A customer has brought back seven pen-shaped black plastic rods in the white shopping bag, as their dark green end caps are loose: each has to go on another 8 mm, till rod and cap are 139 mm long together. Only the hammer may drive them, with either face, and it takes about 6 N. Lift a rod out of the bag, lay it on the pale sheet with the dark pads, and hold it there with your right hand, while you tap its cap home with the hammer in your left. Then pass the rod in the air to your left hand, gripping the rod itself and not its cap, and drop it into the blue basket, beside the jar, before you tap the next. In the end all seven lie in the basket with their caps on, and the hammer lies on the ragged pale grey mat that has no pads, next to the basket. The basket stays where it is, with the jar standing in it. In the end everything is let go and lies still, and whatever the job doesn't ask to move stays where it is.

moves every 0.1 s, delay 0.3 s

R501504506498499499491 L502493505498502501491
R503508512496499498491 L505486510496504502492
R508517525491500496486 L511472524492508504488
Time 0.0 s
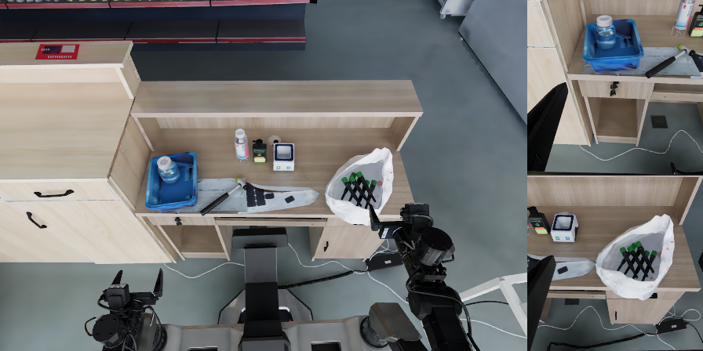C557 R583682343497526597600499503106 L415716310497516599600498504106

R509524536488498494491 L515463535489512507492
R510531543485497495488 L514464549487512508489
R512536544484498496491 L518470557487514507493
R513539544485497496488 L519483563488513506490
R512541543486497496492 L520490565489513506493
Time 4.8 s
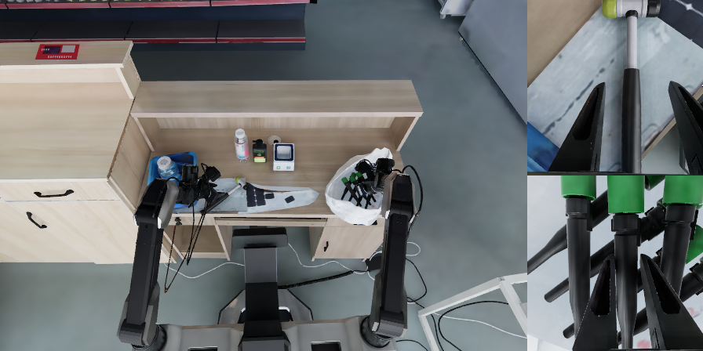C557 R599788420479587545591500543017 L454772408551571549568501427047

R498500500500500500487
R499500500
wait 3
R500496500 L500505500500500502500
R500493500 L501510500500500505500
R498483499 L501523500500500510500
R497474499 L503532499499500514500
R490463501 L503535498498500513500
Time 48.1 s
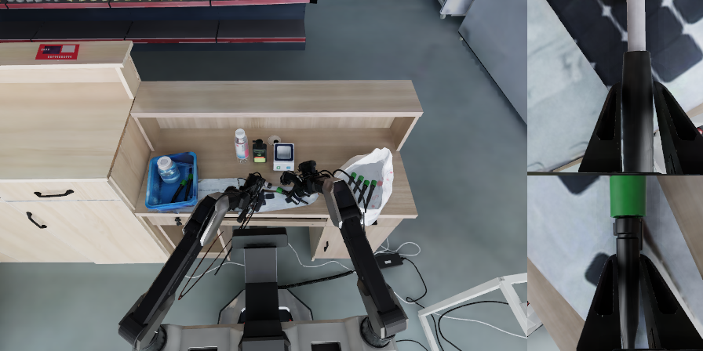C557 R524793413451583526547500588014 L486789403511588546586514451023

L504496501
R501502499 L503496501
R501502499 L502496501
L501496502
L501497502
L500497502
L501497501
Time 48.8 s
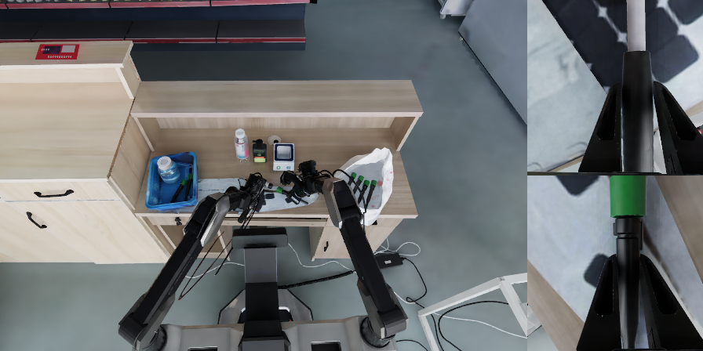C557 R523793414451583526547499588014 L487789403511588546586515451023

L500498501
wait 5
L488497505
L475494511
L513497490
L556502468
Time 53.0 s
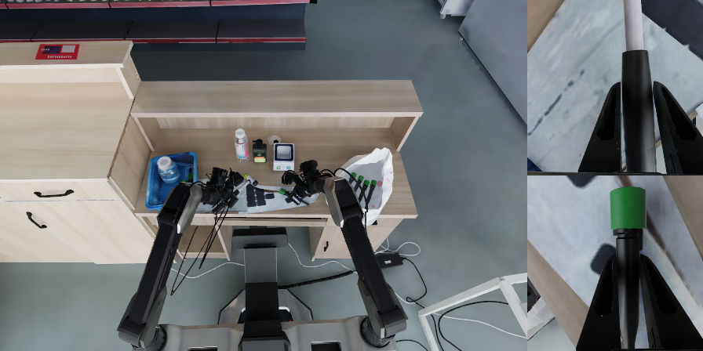C557 R524790412451583525551504586015 L464784407531583546568514428023

R483473502498517517490 L496516500
R484473502498517516490 L500509500
R483472501498517517490 L500505499500500499522
R482471502498517517490 L500504499500500499523
R483473501498517517490 L500504498499500500518
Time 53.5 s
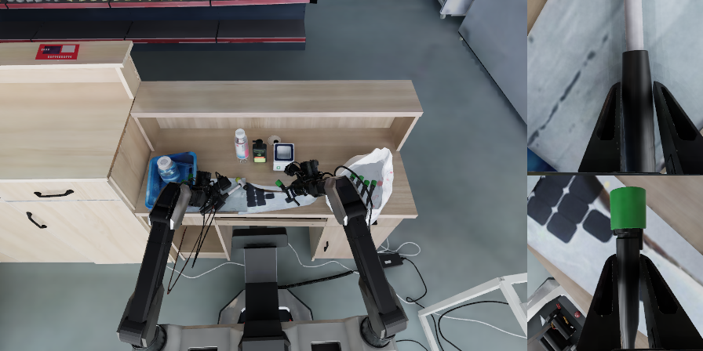C557 R518780413439571536571527566015 L454791408535582545562515423023

R483473501498517517490 L499505496
R482475501498517516490 L497499494
R481476501498517516490 L495492492
R475480500498517516490 L493475487499499499500
R470484500498518517490 L492463484499498497500
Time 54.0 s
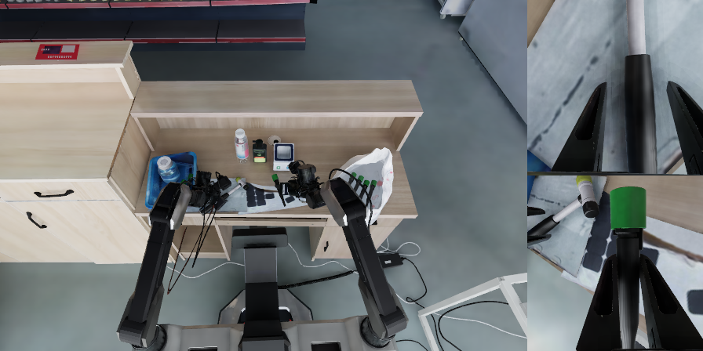C557 R510770413435556551575555537015 L455790409536581546562516423044

R464489499498517517490 L501459480498493490496
R461495497497516516490 L510460478498488484500
R461499497496516516490 L518467472496485480494
R460496498497517517490 L524471469495484478500
R461495499498516517490 L526472469496485478500
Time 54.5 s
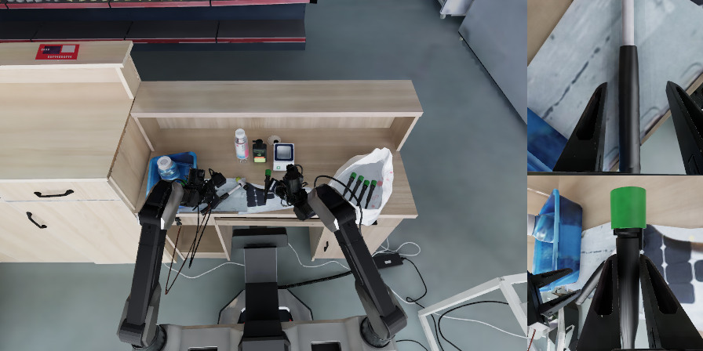C557 R500763413440542568565576510014 L453777404539579547566512425043

R462495498498515516490 L525473470497486478500
R471496499498511511490 L518481476497490484500
R479496499499506507490 L513489482497494490500
R489494501501503504490 L506496490497497495500
R497493502 L503500494
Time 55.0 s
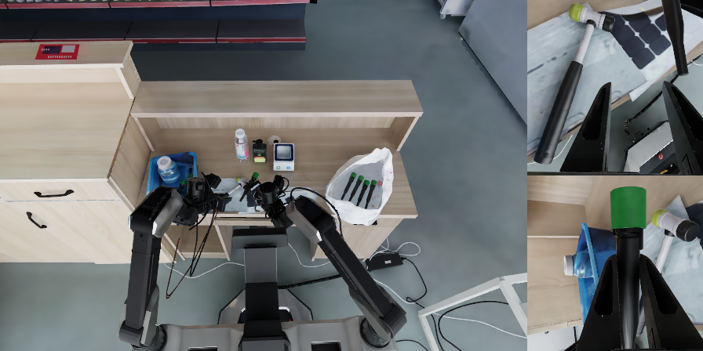C557 R482764412454534582538591484014 L464760392553561559583479448037

R500493502 L500503497
R500492503 L500503497
R500492503 L500503497
R500492503 L500502498
R500494502 L501502499
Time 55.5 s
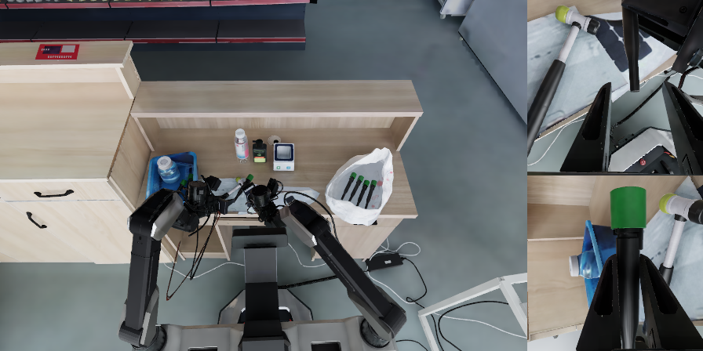C557 R478765411455533583534592481014 L467757389555558560583473451037

R500496502
R500497501
R500498501
hold
hold
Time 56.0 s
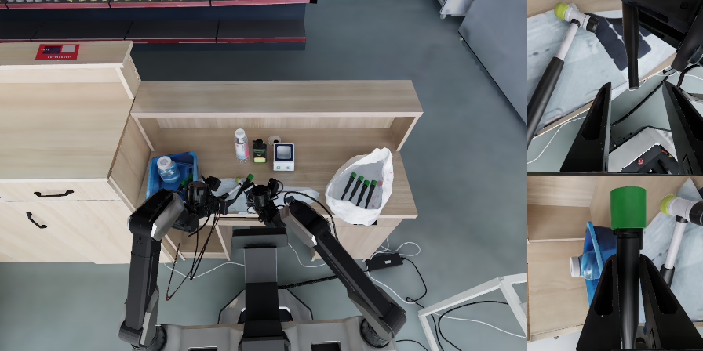C557 R478764411455533583533592482014 L467757389555558560583472452037

L502502502
L504505504
L508510509
L511515513
L511515513
L511514512
L508509509
L505506506
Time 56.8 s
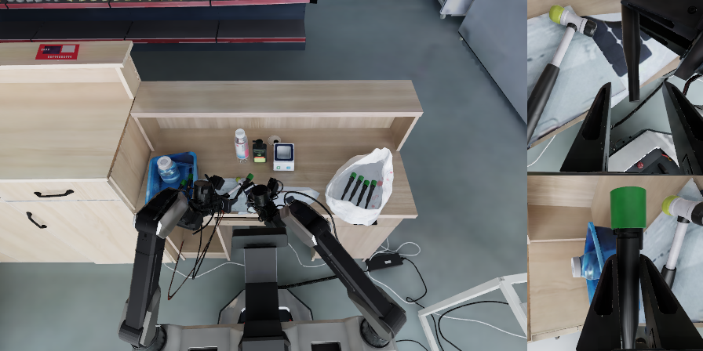C557 R478764411455533583533593482014 L469760392555558560583472451037

L502503503501499500462
L500501502501499500462
L500500501500500500477
L500500501500500500486
L500500501500500500486
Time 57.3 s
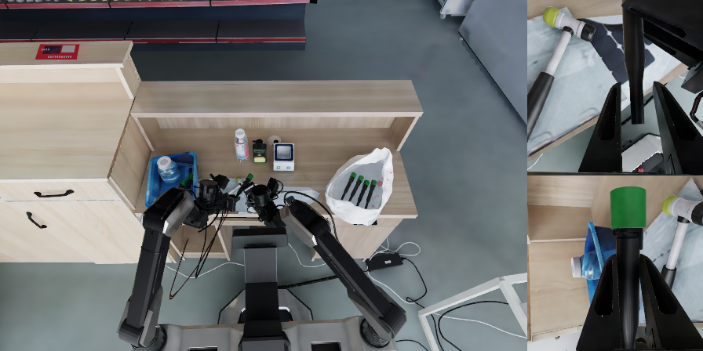C557 R478764411455532583533593482014 L473764395555559560583472452023

L500500500500500500486
hold
hold
R500500500500500500521
R500500500500500500521
R500500500500500500516
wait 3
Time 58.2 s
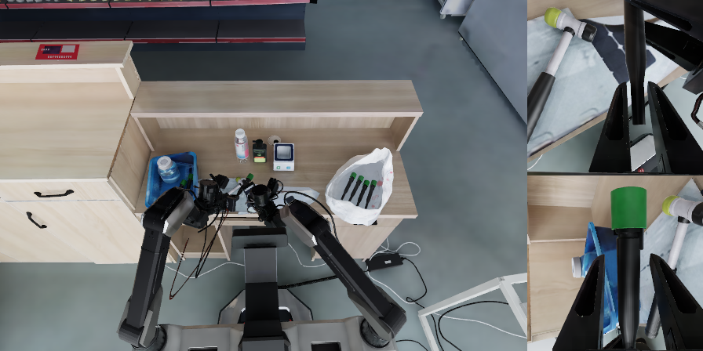C557 R478764411455532583533593482032 L473764395554558560583472452015

hold
R505498497
R511496494
R526492490499500499500 L494499501
R538488488498501498500 L488497501
R553487494496501494500 L473495503500499501490
R561486500496501490500 L461492505500498502490
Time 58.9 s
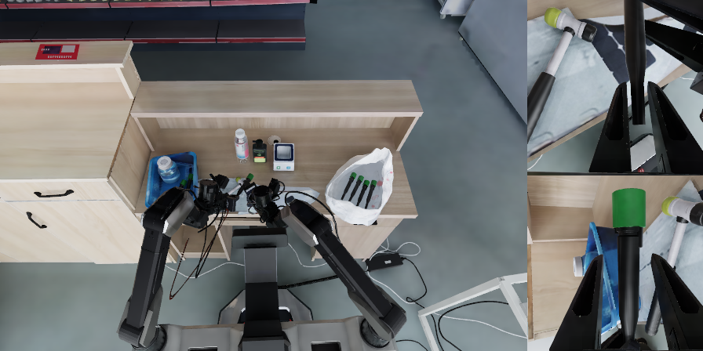C557 R479763410455532584533593482034 L473764395554558560583472452015

R570487507494502487500 L451491515500493507490
R573490510493502486500 L448491523500489510490
R574490511493502486500 L447491533500485513490
R574491511493502486500 L446490539499483515490
R574492510492502485500 L447491539499483515490
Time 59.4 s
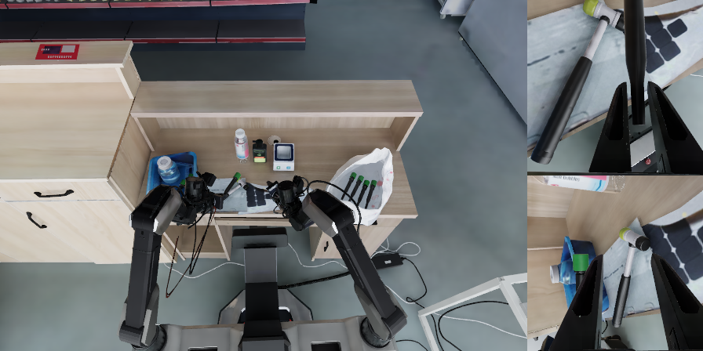C557 R507761408461546580548584474034 L458763397548563561587474458015

R574492510493503485500 L447493539500483515490
R573492511493503486500 L450504530499488512490
R573492511493502486500 L453513523499493508490
R572498511493502487500 L453521515499496505490
R571505511494502488500 L454526510500498503490
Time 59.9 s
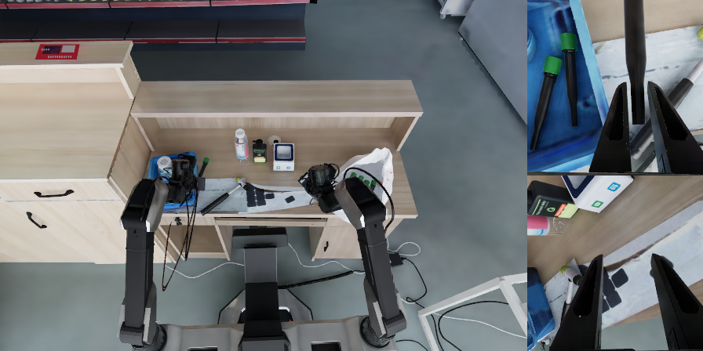C557 R541760413478565572569563464034 L432760414513572568599495486015

R568517510495502489500 L464529505
R566528509495502491500 L472528504
R563537507493502492500 L485521503
R561539506493503492500 L494514502
R545530505495502495500 L498506502501501501531
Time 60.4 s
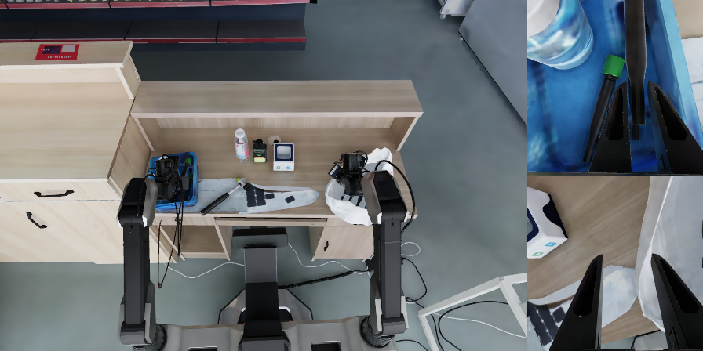C557 R570759419493573568580545460034 L413769418505574567600500492015

R531523502496501497500 L498501501501501501531
R515514500 L498498501501501501524
R504508499 L498499501500501501506
R500504499 L498499501
R500502499 L498499501
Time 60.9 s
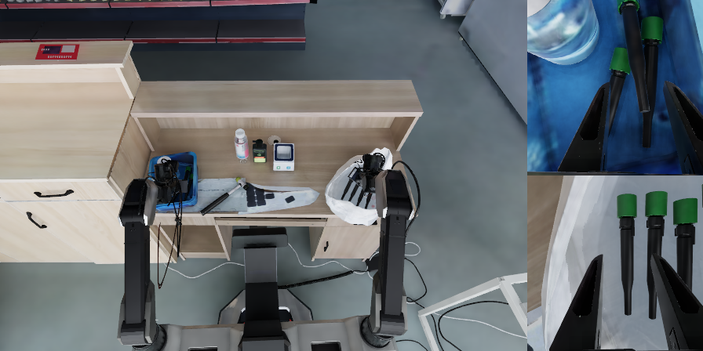C557 R595772423504578562583531454034 L410776419505574567600500493042

hold
R499502499
R499502499
hold
hold
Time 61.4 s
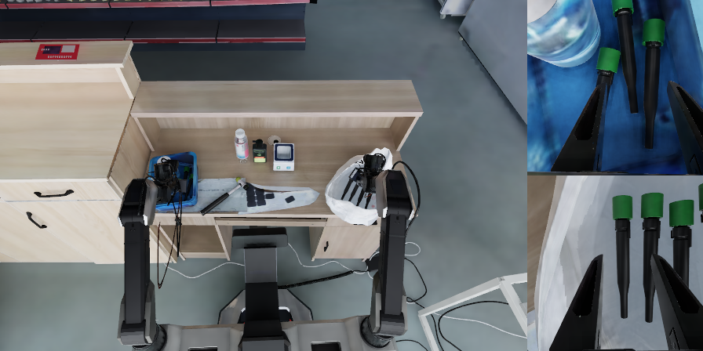C557 R596773423504579562583531454034 L410776419505574567600500492045

hold
R499504501 L503493499
R498509502 L506487497
R497519505498499501500 L515476495501504500500
R494526507497499502500 L523470493500507500500
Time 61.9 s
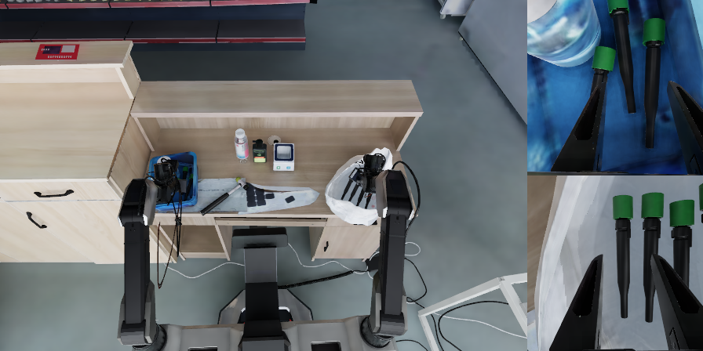C557 R596773423504579562584531455034 L410776419505574567600501492045

R493530507496499502500 L528476492498517501500
R493532506496499502500 L530483492497524502500
R494528505 L527490494496526502500
R495524504 L528493494496527502500
R495519504 L529494496496527502500
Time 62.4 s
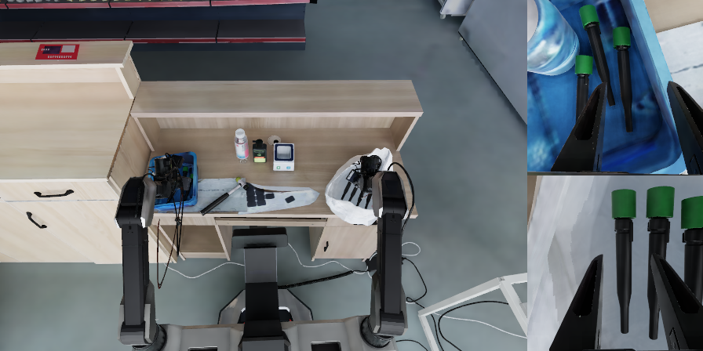C557 R595781426502580559584531455034 L417766417513575565598502479045

R496516504 L530497494496527502500
R497512503 L537506492497521501500
R498508502 L543513490497515500500
R499504502500500500467 L552524485497509500500
R499504500499500500467 L555531483498504500500
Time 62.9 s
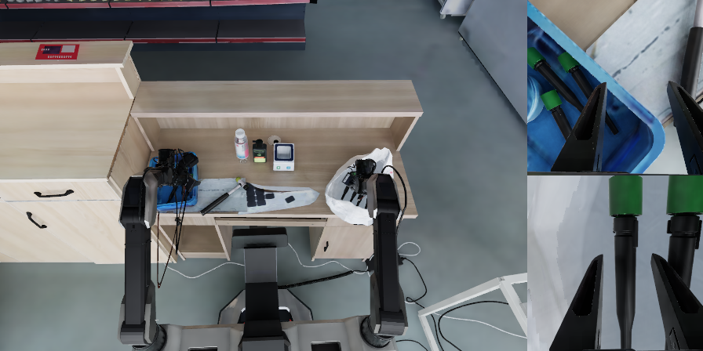C557 R592790428501582557584531455034 L430762413537581546576503435045

R499502500500500500481 L544527484
R499501500500500500486 L531521486
R499501500500500500486 L514510494
R499500500500501500486 L505504497
L501501499
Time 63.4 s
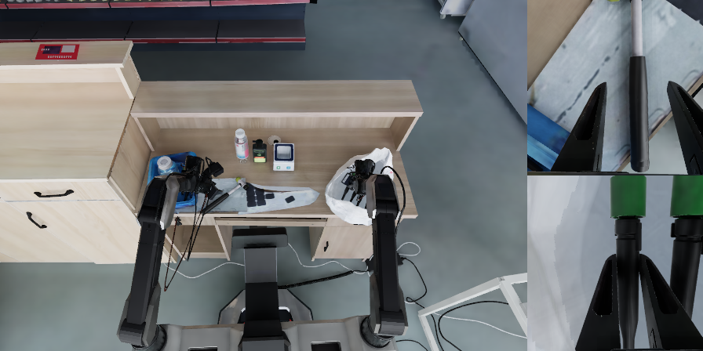C557 R592792429500582558584531455015 L453772408543581539565502424045

L501501499
L501501499
L501501499
L501501499
hold
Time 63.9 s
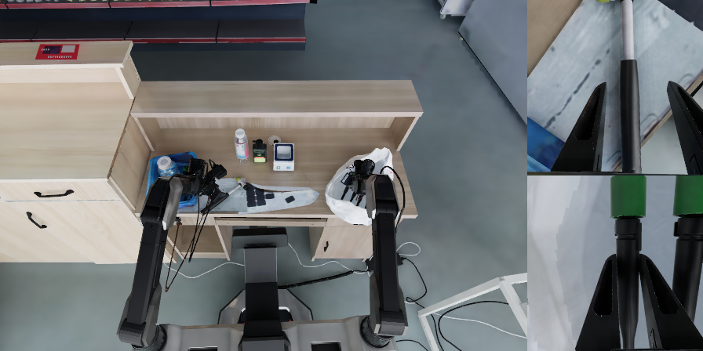C557 R592792429500582558584531455015 L455774408543582538565502424045

hold
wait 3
R502496499 L500505501
R503491499 L500510501
R503478496 L499521501
R501466494500499500490 L499530501
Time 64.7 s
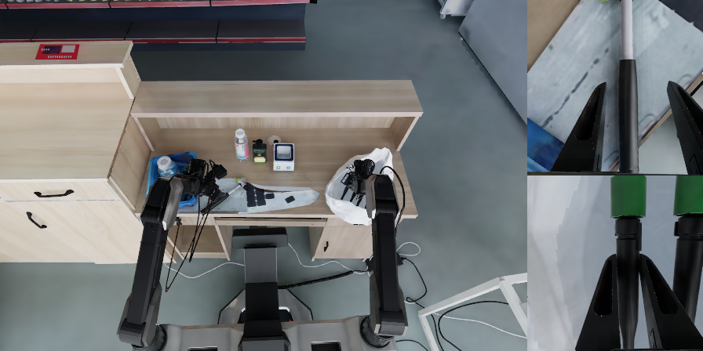C557 R592792429500582558584531455015 L455774407543582538566501425045

R489450497502493498490 L498533501499499500500
R479442499504487497490 L498531501
R464445501505479497490 L498522502
R452451502505473496490 L498516502
R452466500504471495490 L498510502
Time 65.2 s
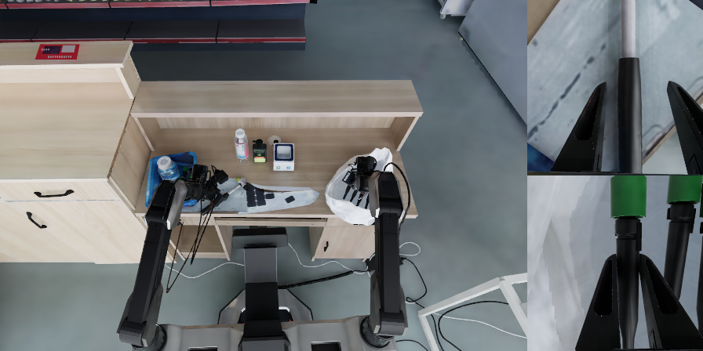C557 R590782425499583556586529459015 L455785408543582538566501425045

R456479498504471495490 L498507502
R461490496504472495490 L498504502501500500460
R462496494503472495490 L498501502501500500460
R462499493502471495490 L498500502500500500469
R461499494503471495490 L499500501500500500478
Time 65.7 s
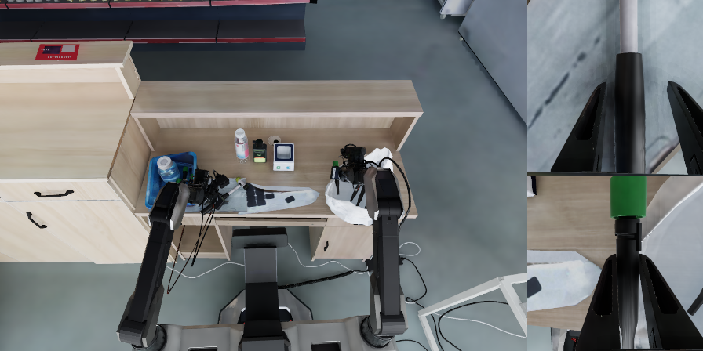C557 R570766424480580556598521505015 L456791408543582538566501425038

R462500495503472495490 L498500501500500500478
R462501494502472495490 L499500501500500500478
R460506494502473496490 L499496500
R459511494502474496490 L499492501
R456528491501477496490 L511486499499495501490
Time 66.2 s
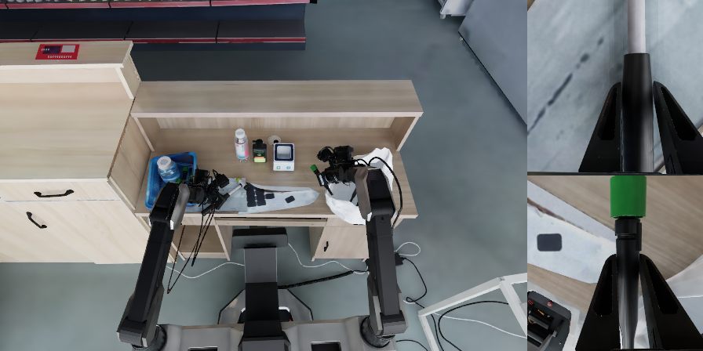C557 R552766419462581545584509554015 L455791408542582539566501425023

R453541491501479497490 L522480498498491502490
R456550489500483497490 L545478496497487503490
R462554489499486498490 L562479496497484503490
R477545493499491499490 L566482497499486503490
R489536496499496499490 L562487496500488502490
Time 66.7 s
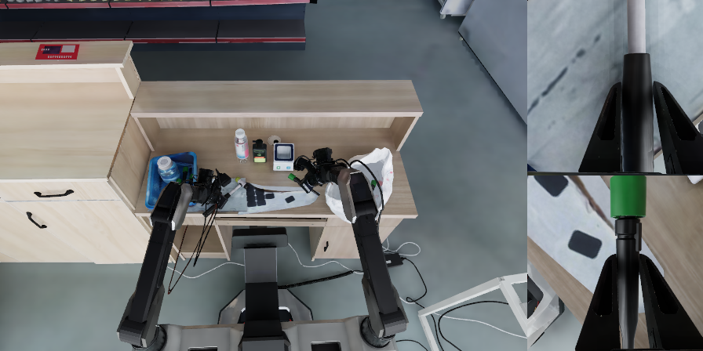C557 R533775416453582532556500583015 L458789407535585539575500434023

R497523498 L545497494500492501490
R499511501 L532504494501497500490
R500504502 L518505497
R500503500 L512502499
R500503500 L507497502
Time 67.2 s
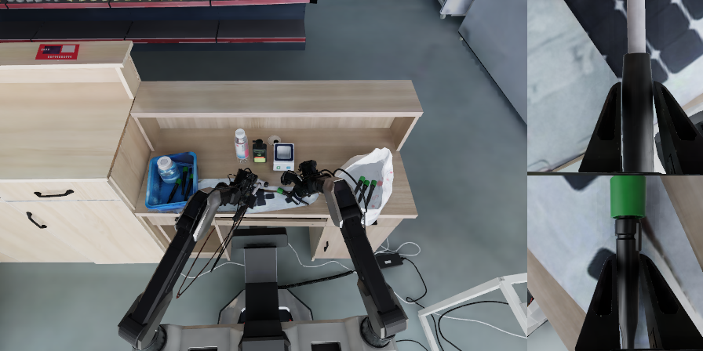C557 R524792413452584526547500588015 L484787403522589540588501452023

R501502500 L505496502
R501502499 L503496502
R501502499 L503495502
L503495502
L503495502
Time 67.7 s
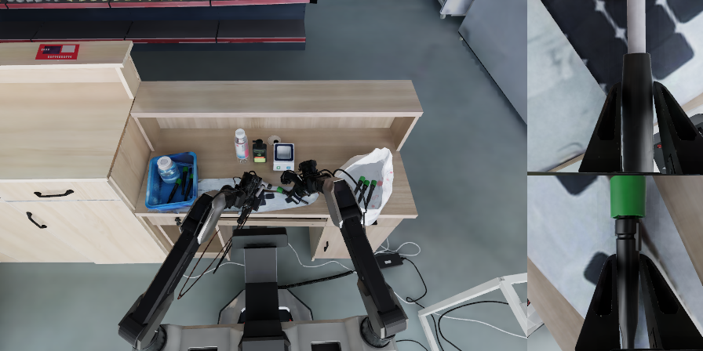C557 R524792414452583527547499588015 L487789403521589541588501453023

L502496502
L501497501
L501497501
L501497501
L501497501
L500498501
hold
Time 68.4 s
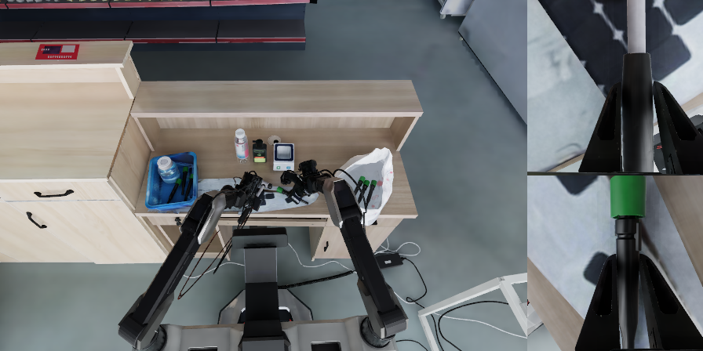C557 R524792414452583527547499588015 L487789403521589541588501453023

hold
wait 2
L488497507
L477494514
L514498493
L556504469
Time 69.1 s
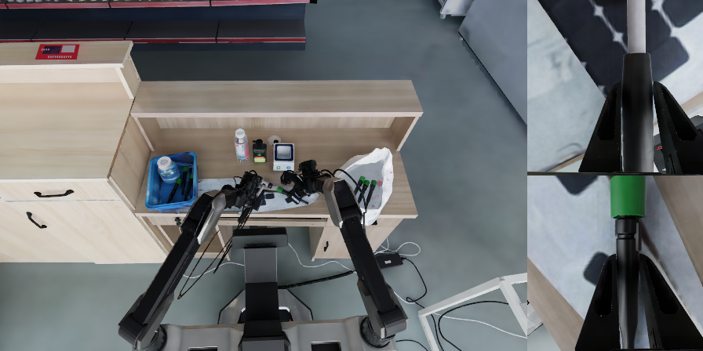C557 R524792414452583527547499588015 L487788403522588542588501453023

L526503484499504499490
L465501515498506500490
R498499502 L478502509
R498499500 L535504479501496502490
L530502482499505498490
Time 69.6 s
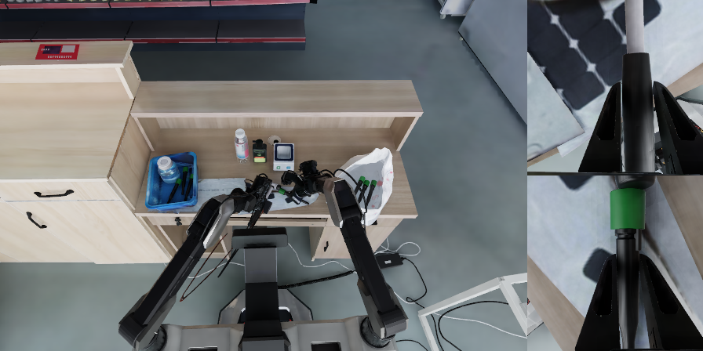C557 R525792414452584526547500588015 L494787400523588542588500452023

L472500513499508499490
R498499500 L476502512
L533505480501495502490
L529502482499505498490
L471499513498508499490
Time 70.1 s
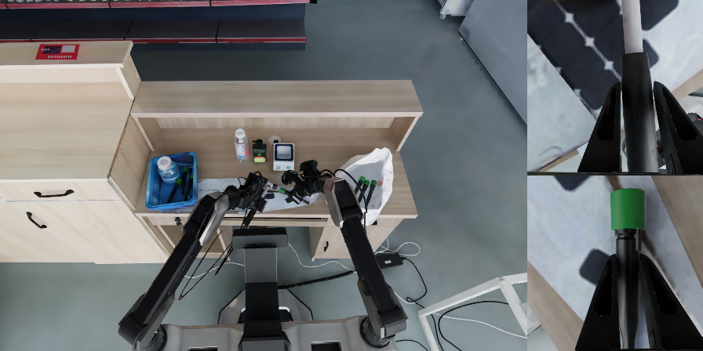C557 R525792414452583527547499588015 L487787403521588542588501453024

L436499535
L457499524501494502490
hold
L513501492499505499490
L504501497500503500490
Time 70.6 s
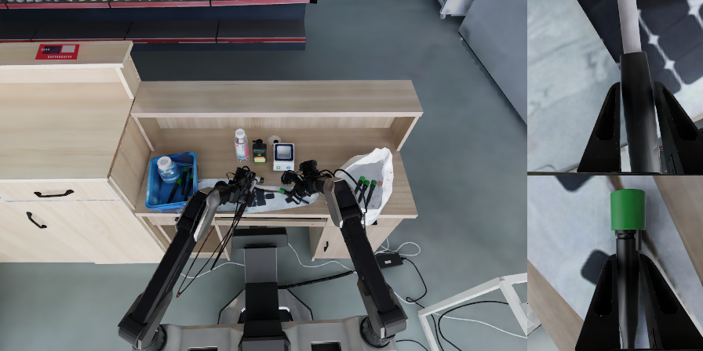C557 R524792414452583527547499588015 L479787408520588543590501457024

L498501500
L498501500
hold
hold
hold
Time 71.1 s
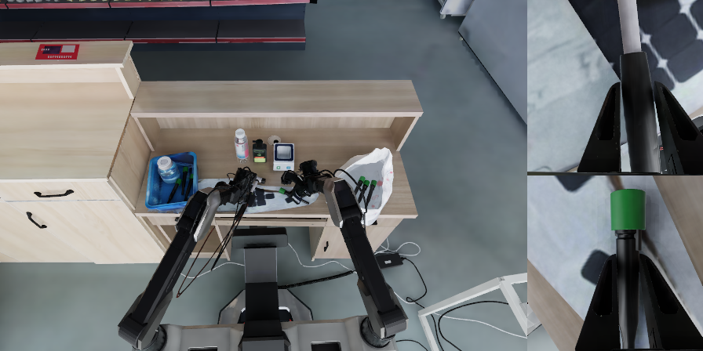C557 R524792414452583527547499588015 L482787406522588542589500454024

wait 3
L495496501
L490492501500501500490
R500496500 L477490503501508499490
R500491500 L467489504502514498490
R499481500500502501490 L455496504502518497490
